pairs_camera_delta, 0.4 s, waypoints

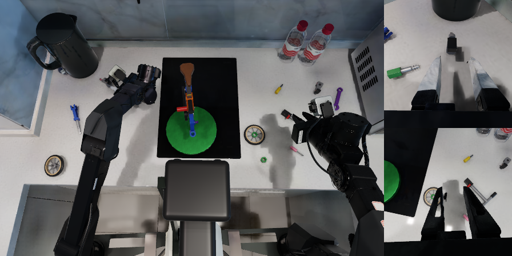R 311 -28 727, -14 -53 83, 98 -18 5, 23. L -285 -166 965, -72 -31 62, 56 -79 26, 32. Camera 929, -1 -32 -95

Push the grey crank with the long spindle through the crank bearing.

R: grip=-1 | L: position x=-40 y=-14 z=+37 rotation rx=+0.5 ry=+0.6 rz=+0.7 grip=+1
